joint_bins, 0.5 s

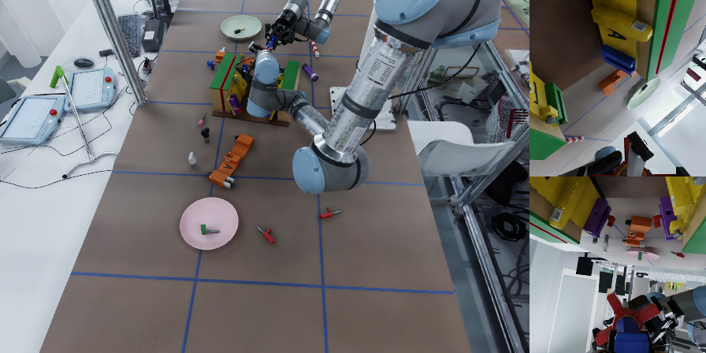R joints 24 -73 95 8 86 189, 400 -72 266, 40 90 -18, -92 38 -10, 26. L joints -34 -125 -86 -173 -117 -152, 423 -23 254, 6 -90 -43, 77 -23 59, 83. Camera 377 1112 1026, 3 -58 -82, -100 -4 0

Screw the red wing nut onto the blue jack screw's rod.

128 128 128 128 128 127 0 128 128 128 128 128 128 255
